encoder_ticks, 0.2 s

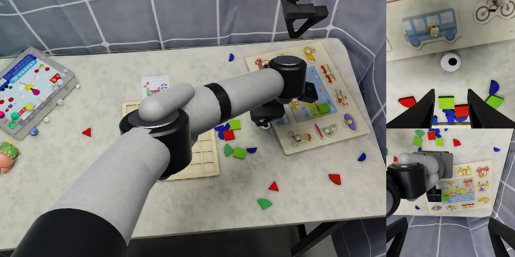R joints -95 44 -76 -88 13 37 -83, 483 -175 334, -1 -1 -100, 100 -3 -1, 89. L joints -55 -22 -77 -49 -3 58 -58, 440 -157 49, -1 0 -100, -100 5 1, 35. Camera 19 56 837, 46 -6 -89, -13 -99 0
972,2553,1184,1041,2196,2467,1109,89,1426,1797,1173,1489,2019,2712,1392,35

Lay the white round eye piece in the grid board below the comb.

973,2557,1180,1035,2196,2465,1113,89,1458,1738,1194,1559,1999,2742,1411,36
